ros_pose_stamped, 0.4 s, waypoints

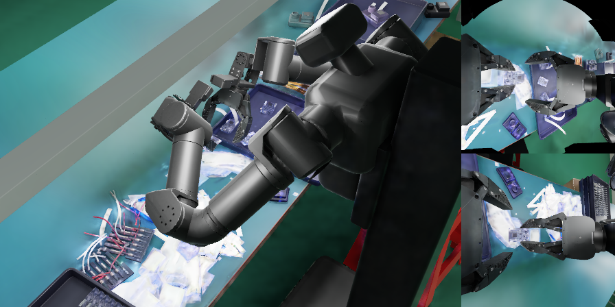R 390 29 95, -1 56 -83, 100 1 -1, 108. L 397 67 99, 0 -56 -83, -100 0 0, 40. Camera -427 951 1253, 45 -55 -70, -77 -64 0
right_pose: {position: {x: 0.3904, y: 0.0288, z: 0.0947}, orientation: {x: -0.675, y: -0.676, z: -0.204, w: 0.212}}
right_gripper: {position: 0.1077}
left_pose: {position: {x: 0.3965, y: 0.0669, z: 0.0990}, orientation: {x: 0.677, y: -0.676, z: 0.204, w: 0.207}}
left_gripper: {position: 0.0399}

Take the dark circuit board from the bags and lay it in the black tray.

right_pose: {position: {x: 0.3949, y: 0.0324, z: 0.0953}, orientation: {x: -0.675, y: -0.676, z: -0.206, w: 0.210}}
right_gripper: {position: 0.1080}
left_pose: {position: {x: 0.3964, y: 0.0670, z: 0.0989}, orientation: {x: 0.678, y: -0.675, z: 0.204, w: 0.208}}
left_gripper: {position: 0.0269}
